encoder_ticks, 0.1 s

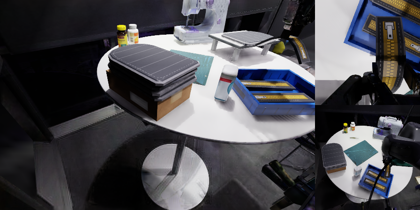R joints -21 -4 10 -135 5 129 -6, 482 -90 165, 2 3 -100, 12 99 3, 43. Camera 289 508 273, 64 -44 -63, -54 -84 4
1805,2002,2161,511,2101,3520,1977,43

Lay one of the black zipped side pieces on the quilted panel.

1791,2063,2152,599,2069,3484,2140,3
